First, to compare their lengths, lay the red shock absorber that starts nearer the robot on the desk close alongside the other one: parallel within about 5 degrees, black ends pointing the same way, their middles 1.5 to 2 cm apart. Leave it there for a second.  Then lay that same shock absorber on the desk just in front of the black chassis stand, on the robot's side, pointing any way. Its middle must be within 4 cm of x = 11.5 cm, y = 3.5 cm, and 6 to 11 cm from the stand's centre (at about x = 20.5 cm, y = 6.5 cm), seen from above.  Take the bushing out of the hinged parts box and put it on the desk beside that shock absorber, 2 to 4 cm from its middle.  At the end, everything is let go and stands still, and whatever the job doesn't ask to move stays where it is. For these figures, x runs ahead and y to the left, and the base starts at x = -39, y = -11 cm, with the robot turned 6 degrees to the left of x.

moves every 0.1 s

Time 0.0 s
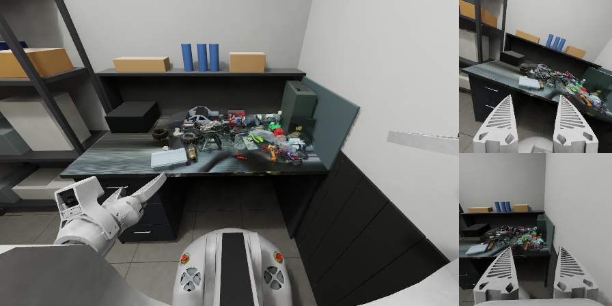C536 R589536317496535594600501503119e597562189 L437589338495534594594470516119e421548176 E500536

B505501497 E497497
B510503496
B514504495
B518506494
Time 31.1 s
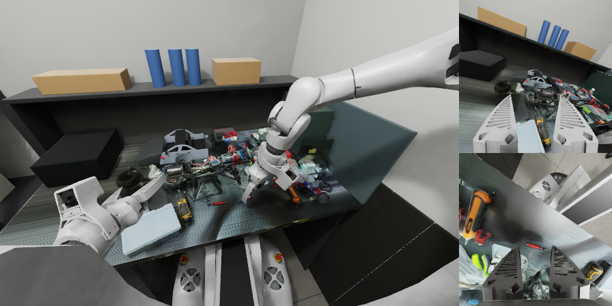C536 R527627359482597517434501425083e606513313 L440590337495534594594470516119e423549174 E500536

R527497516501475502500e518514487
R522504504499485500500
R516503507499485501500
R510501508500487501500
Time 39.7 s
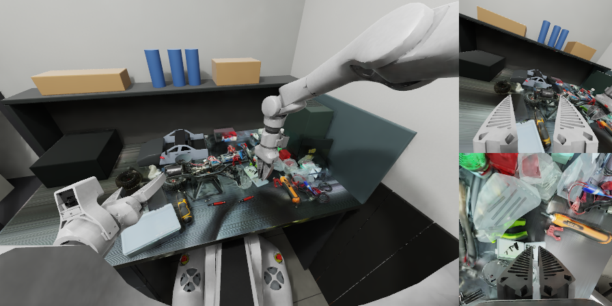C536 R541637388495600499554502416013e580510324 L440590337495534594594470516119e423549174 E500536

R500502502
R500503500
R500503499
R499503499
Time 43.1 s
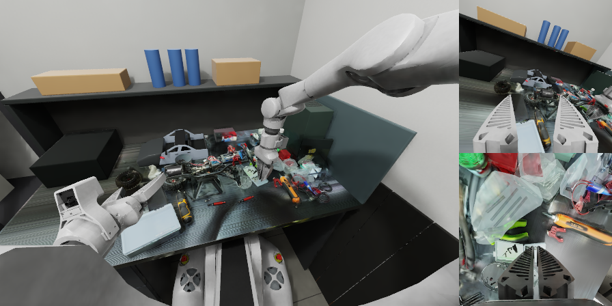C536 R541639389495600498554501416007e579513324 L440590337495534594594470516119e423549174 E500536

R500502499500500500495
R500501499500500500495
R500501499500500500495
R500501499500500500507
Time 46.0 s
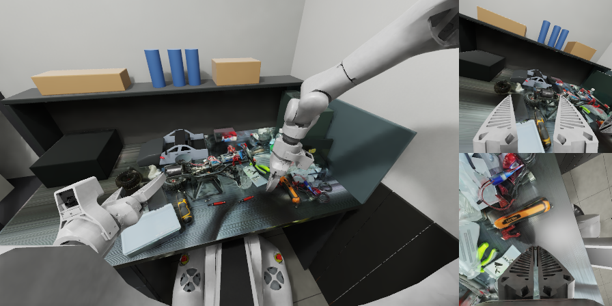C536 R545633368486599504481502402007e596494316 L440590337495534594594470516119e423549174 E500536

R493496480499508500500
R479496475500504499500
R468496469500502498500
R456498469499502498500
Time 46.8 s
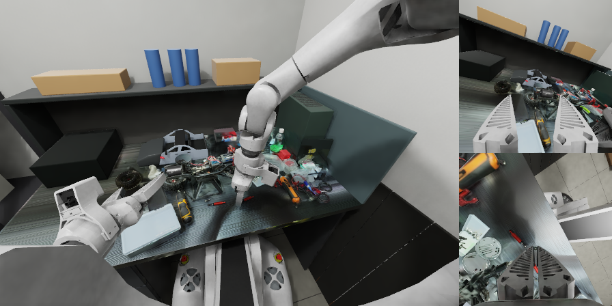C536 R510632349491599504471501404007e575495322 L440590337495534594594470516119e423549174 E500536

R448511497498500495500
R458514498499500496500
R467515499499499497500
R483513498
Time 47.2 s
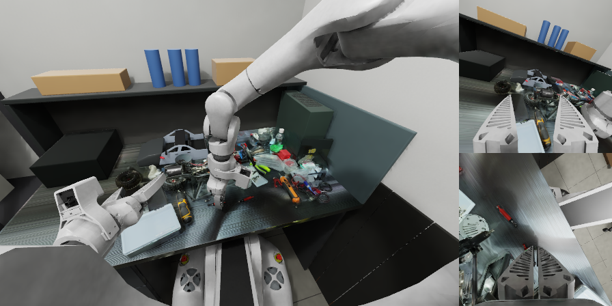C536 R494637349495600503472502404007e558504324 L440590337495534594594470516119e423549174 E500536

R493511496
R500507498
R502505500
R502502501
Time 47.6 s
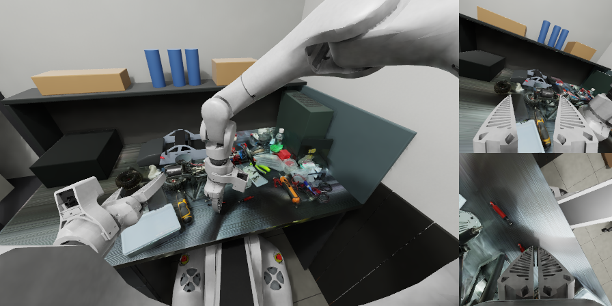C536 R493639347495600502472501404007e555506324 L440590337495534594594470516119e423549174 E500536

R501501502e501506501
R501500503e501505501
R502500502
R502500501
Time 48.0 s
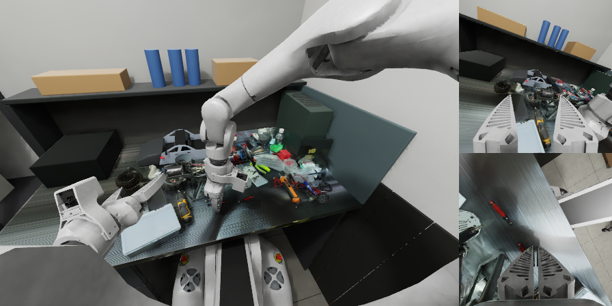C536 R493639348495600502472501404007e556507324 L440590337495534594594470516119e423549174 E500536

R502500501
R503500501
R503500501
R502500501
R502500501
R502500501
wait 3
R500500500500500500514
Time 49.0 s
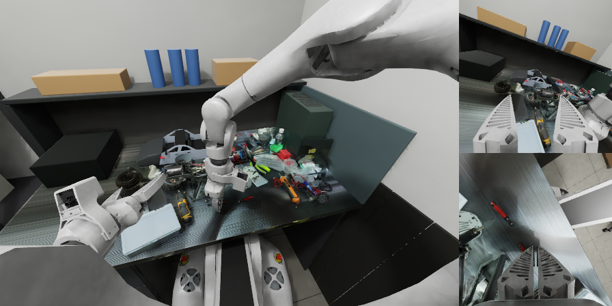C536 R493639348495600503472501404007e556507324 L440590337495534594594470516119e423549174 E500536

R500500500500500500510
R500500500500500500505
R499501498
R499501498
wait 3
R500497498
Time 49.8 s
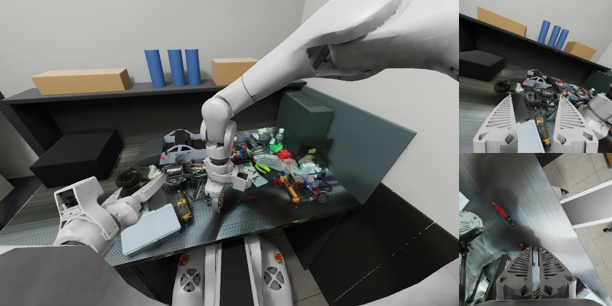C536 R493639349495600503472502404015e556507324 L440590337495534594594470516119e423549174 E500536

R500493498
R499480494
R497470491
R496465487
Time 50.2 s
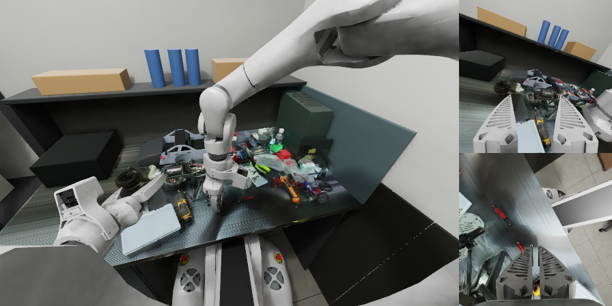C536 R492632344495600502472500404015e557502323 L440590337495534594594470516119e423549174 E500536

R495465482
R496473486
R498482492
R499491498e502498500
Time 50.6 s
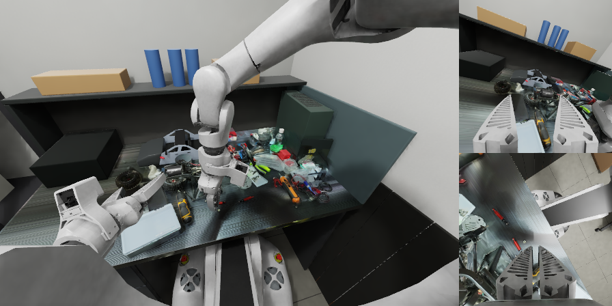C536 R491623338495600502472501404015e558495322 L440590337495534594594470516119e423549174 E500536

R499496501e501502501
hold
hold
hold
hold
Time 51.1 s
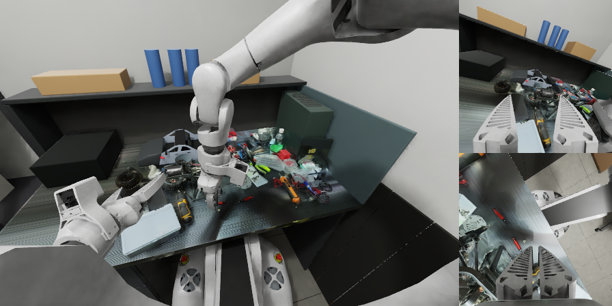C536 R491622338495600502472501404015e558495322 L440590337495534594594470516119e423549174 E500536

hold
hold
hold
hold
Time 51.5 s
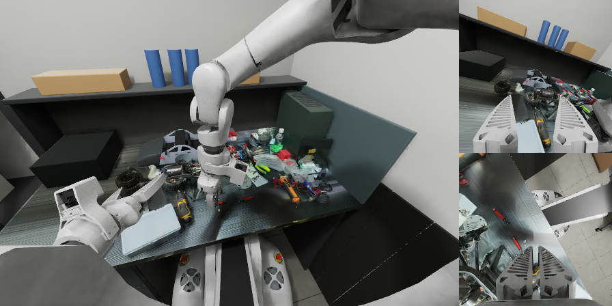C536 R491622338495600503472501404015e558495322 L440590337495534594594470516119e423549174 E500536

hold
hold
hold
hold
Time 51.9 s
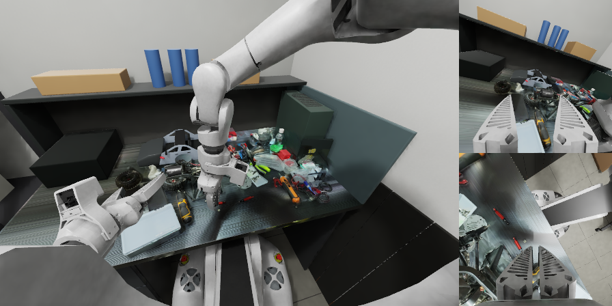C536 R491622338495600503472501404015e558495322 L440590337495534594594470516119e423549174 E500536

hold
hold
hold
hold
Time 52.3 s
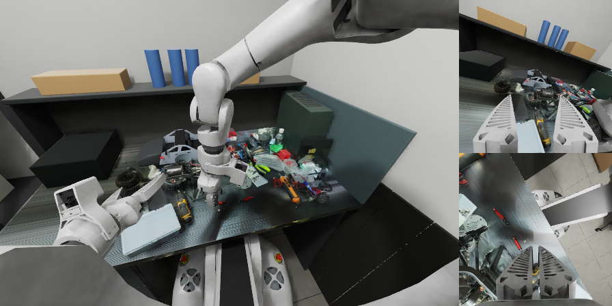C536 R491622338495600503472501404015e558495322 L440590337495534594594470516119e423549174 E500536

done
